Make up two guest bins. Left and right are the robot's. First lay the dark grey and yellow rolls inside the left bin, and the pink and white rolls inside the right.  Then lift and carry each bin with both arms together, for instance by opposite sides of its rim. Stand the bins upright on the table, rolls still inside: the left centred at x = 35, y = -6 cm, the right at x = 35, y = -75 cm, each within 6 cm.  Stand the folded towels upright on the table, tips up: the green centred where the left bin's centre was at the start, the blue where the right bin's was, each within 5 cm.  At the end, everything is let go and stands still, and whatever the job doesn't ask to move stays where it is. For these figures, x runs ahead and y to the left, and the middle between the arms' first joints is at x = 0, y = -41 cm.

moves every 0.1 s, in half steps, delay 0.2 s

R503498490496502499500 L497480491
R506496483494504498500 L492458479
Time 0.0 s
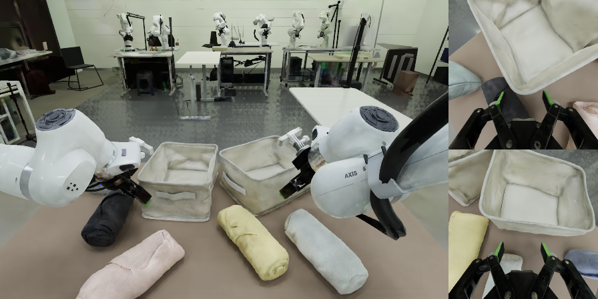C530 R551620393477583551578484560087e602514268 L438627392516588545584511447087e396512269

R510490476492504498500 L497440463498498499500
R510490476492504498500 L505440458
R512496470490504499500 L529470468492486498500
R511498468490506499500 L545496479489476496500
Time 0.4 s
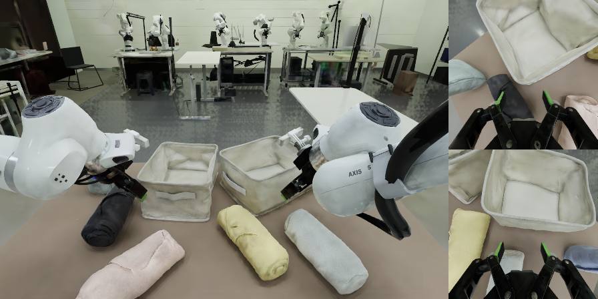C530 R552619389480585548579486559087e602514264 L438617387516588544585511448087e395513262

R512498462490506499500 L556512489485470495500
R512496464490504497500 L557510491485468495500
R514496464489506496500 L559504488487472496500
R514496464488506498500 L564502485489474496500
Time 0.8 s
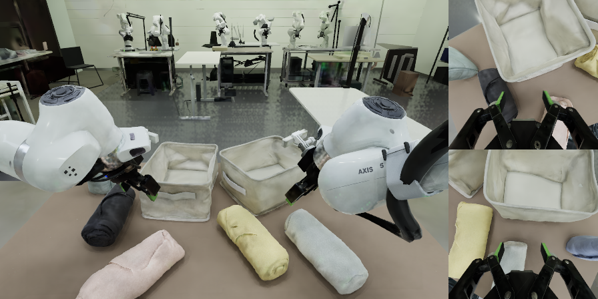C530 R555619381483589541581489557087e604515257 L450618382511592537595502468087e398513260

R512496464488506498500 L562502482489476496500
R512496462488506498500 L562502482489480496500
R512496464488506498500 L564498483490482497500
R512496464488506498500 L564498483490482497500
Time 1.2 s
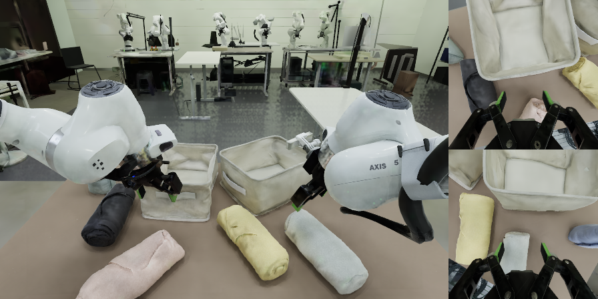C530 R557618374486593534584493554087e606517251 L463618378508595532599497484087e402513264

R512496464490504499500 L567498482490482497500
R511496466492504498500 L564498483492482498500
R509496467492504498500 L562498482490480497500
R508496469492504498500 L562496482490480497500
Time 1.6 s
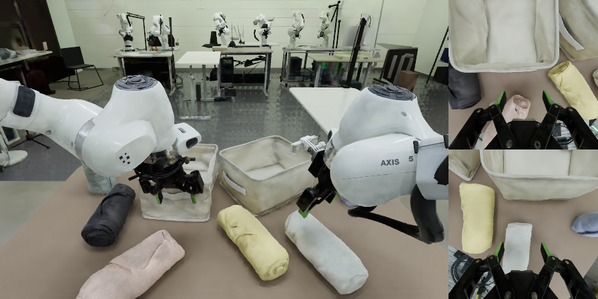C530 R560617367489595528585495552087e608518246 L477618374507596526600493498087e406513269

R508496475494504500500 L564496483489478496500
R508496475494504500500 L564498483490478497500
R507498477494504500500 L564498483490478497500
R507496479494504500500 L564498483489478496500
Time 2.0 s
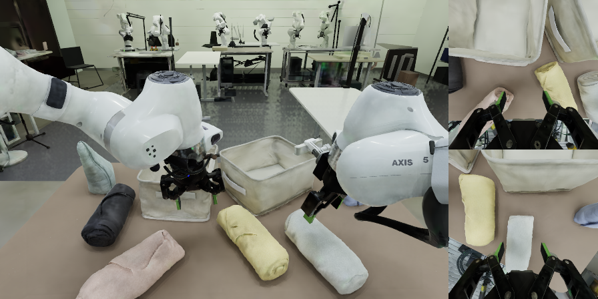C530 R561617362490597524586496550087e609520242 L488617370507598521599491512087e408513275

R506496481494502500500 L564498483489476496500
R506496481494502498500 L564498483489476496500
R503496484496502499500 L560498484490478497500
R502496486496504499500 L551498487490482497500
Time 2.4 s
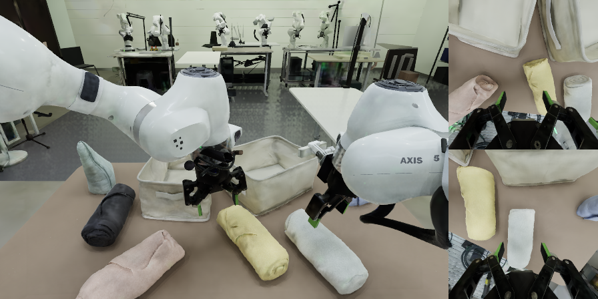C530 R563617359491598520587498549087e609521240 L502617367507599514595489530087e411514283

R501498492 L529498495494490498500
R502498492496502501500 L525500495494490498500
R502498492 L525500493494488498500
R502498492 L524500491496492499500
